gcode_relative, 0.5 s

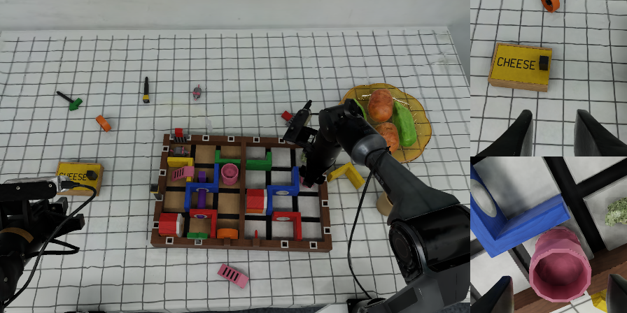R 316 -208 93, 0 0 -100, 85 -52 0, 54. L 206 300 234, 67 2 -74, 3 -100 1, 24. Camera 0 -2 866, 42 -3 -91, -4 -100 2

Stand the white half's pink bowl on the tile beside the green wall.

T1 G91 G1 X-0.2 Y-0.2 Z-23.6 A0.0 B0.1 C0.2 S54.7
T2 G91 G1 X0.1 Y0.0 Z0.3 A0.0 B0.0 C0.0 S23.7
